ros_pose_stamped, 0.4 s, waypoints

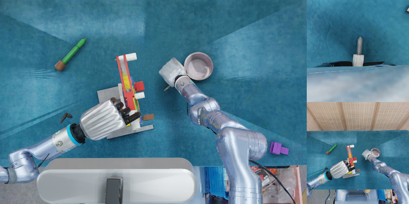R 496 -109 36, -27 -6 -96, 73 64 -24, 17, tips -14 95 110, -33 107 139, -35 76 91, -47 74 74, -61 70 60. L 330 24 350, 10 -70 -71, 22 -68 70, 21, tips 7 96 115, 30 110 144, 31 83 91, 43 84 73, 56 79 58. Camera 235 -33 1152, 16 0 -99, 1 -100 0
right_pose: {position: {x: 0.4955, y: -0.1090, z: 0.0361}, orientation: {x: -0.415, y: -0.899, z: 0.084, w: 0.112}}
right_gripper: {position: 0.0173}
right_thumb: {thumb_x: -0.0142, thumb_y: 0.0955, thumb_z: 0.1104}
right_index: {index_x: -0.0326, index_y: 0.1074, index_z: 0.1393}
right_middle: {middle_x: -0.0347, middle_y: 0.0763, middle_z: 0.0909}
right_ring: {ring_x: -0.0471, ring_y: 0.0742, ring_z: 0.0743}
right_little: {little_x: -0.0606, little_y: 0.0695, little_z: 0.0601}
left_pose: {position: {x: 0.3305, y: 0.0237, z: 0.3502}, orientation: {x: 0.917, y: 0.123, z: 0.004, w: 0.381}}
left_gripper: {position: 0.0211}
left_thumb: {thumb_x: 0.0073, thumb_y: 0.0959, thumb_z: 0.1150}
left_index: {index_x: 0.0296, index_y: 0.1105, index_z: 0.1440}
left_middle: {middle_x: 0.0306, middle_y: 0.0834, middle_z: 0.0908}
left_ring: {ring_x: 0.0429, ring_y: 0.0844, ring_z: 0.0726}
left_little: {little_x: 0.0564, little_y: 0.0789, little_z: 0.0582}

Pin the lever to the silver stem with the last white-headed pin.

right_pose: {position: {x: 0.4952, y: -0.1088, z: 0.0363}, orientation: {x: -0.411, y: -0.901, z: 0.084, w: 0.109}}
right_gripper: {position: 0.0000}
right_thumb: {thumb_x: -0.0142, thumb_y: 0.0955, thumb_z: 0.1105}
right_index: {index_x: -0.0325, index_y: 0.1066, index_z: 0.1390}
left_pose: {position: {x: 0.3182, y: 0.0206, z: 0.3487}, orientation: {x: 0.917, y: 0.118, z: 0.019, w: 0.381}}
left_gripper: {position: 0.0000}
left_thumb: {thumb_x: 0.0075, thumb_y: 0.0957, thumb_z: 0.1156}
left_index: {index_x: 0.0296, index_y: 0.1100, index_z: 0.1438}
